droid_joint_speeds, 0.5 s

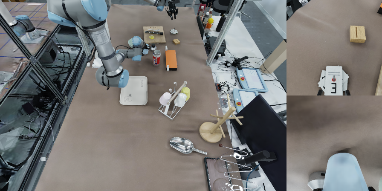R joints 17 -49 78 -31 95 -168, 363 112 72, 22 67 -71, -95 31 0, 76. L joints -73 -112 -54 -168 -144 0, 663 569 144, 25 -47 -85, -87 -49 1, 40. Camera 413 -1138 1000, -3 58 -81, 100 6 0

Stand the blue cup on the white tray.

[0.04, -0.26, 0.38, -0.12, 0.04, 0.00, 0.58, 0.00, 0.00, 0.00, 0.00, 0.00, 0.00, 0.54]
